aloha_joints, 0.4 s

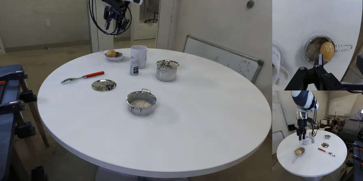R joints 9 39 11 -93 14 123 -21, 604 272 158, -23 28 -93, -46 81 36, 62. Camera 314 -594 361, 39 77 -51, 90 -43 3
[0.149, 0.677, 0.194, -1.619, 0.251, 2.147, -0.370, 0.70]

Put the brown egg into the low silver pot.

[0.153, 0.825, 0.214, -1.492, 0.251, 2.191, -0.417, 0.71]
